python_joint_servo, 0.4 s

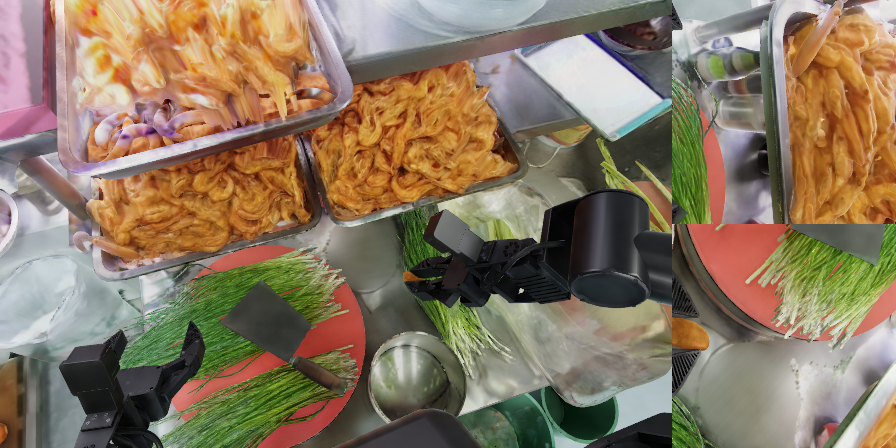R joints 46 -93 -34 -140 -85 46 -9, 344 -216 292, 36 35 -86, 72 -70 1, 21. L joints 24 21 18 -159 53 71 23, 378 218 338, 81 -15 -57, -17 -99 2, 103. Camera 145 -2 1029, 42 -13 -90, -29 -96 0
right.servo_j([0.809, -1.617, -0.595, -2.436, -1.479, 0.796, -0.153])
right.gripper.move(0.021)
left.servo_j([0.421, 0.374, 0.319, -2.783, 0.922, 1.240, 0.400])
left.gripper.move(0.103)

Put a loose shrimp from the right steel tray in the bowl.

right.servo_j([1.079, -1.822, -0.459, -2.517, -1.547, 0.623, -0.505])
right.gripper.move(0.017)
